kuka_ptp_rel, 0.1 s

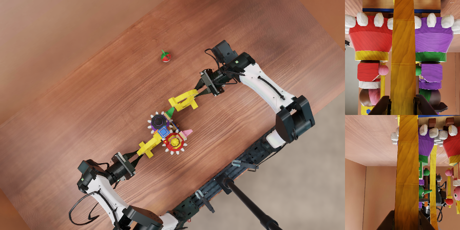R joints -2 100 73 -54 -58 101, 343 -116 189, 11 84 -53, -99 13 1, 16. L joints 17 110 73 -79 56 -60, 297 195 151, 2 -87 -49, 100 2 0, 16. Camera 253 65 1273, 7 -6 -100, -61 -79 0

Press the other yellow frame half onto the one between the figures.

R: PTP_REL {A1 0.60, A2 -0.36, A3 -1.95, A4 0.68, A5 -0.09, A6 -1.41}
R: GRIP(0.0)
L: GRIP(0.0)
